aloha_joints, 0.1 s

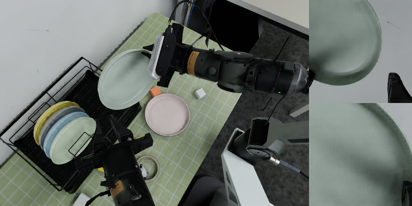R joints 13 64 -45 -56 16 22, 363 -274 375, 90 -2 -43, 24 -81 54, 4. L joints -60 92 -65 -82 -29 -99, 328 -71 377, 83 -50 -27, 55 81 21, 22. Camera 179 -13 773, 21 -35 -91, -84 -55 2
[-1.053, 1.611, -1.140, -1.428, -0.501, -1.720, 0.22, 0.223, 1.113, -0.777, -0.970, 0.272, 0.391, 0.04]

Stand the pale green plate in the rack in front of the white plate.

[-1.053, 1.611, -1.140, -1.428, -0.500, -1.720, 0.23, 0.230, 1.086, -0.787, -0.968, 0.242, 0.387, 0.00]
